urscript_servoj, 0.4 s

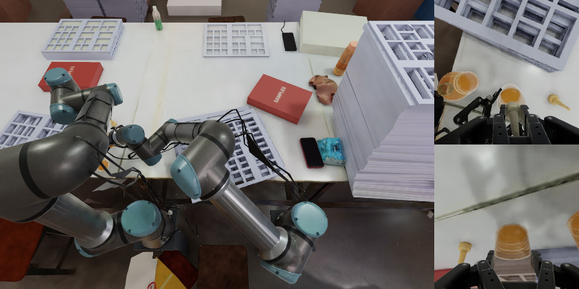R joints 144 -35 75 -179 -81 -8, 401 559 55, 31 70 -64, -91 41 0, 59. L joints 110 -86 113 -117 -90 96, 404 566 138, 0 0 -100, 97 23 0, 26. Camera -171 19 984, 51 1 -86, 1 -100 -1
servoj([2.5091, -0.6107, 1.3082, -3.1303, -1.4119, -0.1396]) # right
rq_move(83) # right
servoj([1.9153, -1.4979, 1.9783, -2.0429, -1.5701, 1.6841]) # left
rq_move(178) # left

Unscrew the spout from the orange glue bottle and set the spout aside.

rq_move(196) # right
servoj([1.9129, -1.5249, 1.9539, -2.0000, -1.5697, 1.6372]) # left
rq_move(255) # left
